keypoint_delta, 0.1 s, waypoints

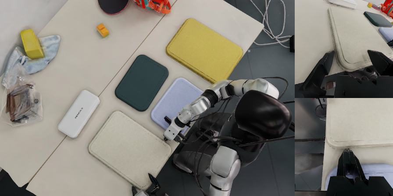R 79 1206 117, -47 70 -53, -76 -2 64, 0. L -23 1195 -58, -44 47 77, 74 -30 61, 83. Camera 1217, 0 97 24, 100 0 0

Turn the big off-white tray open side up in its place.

R498494489501492491499491489 L513496511505488504500489511
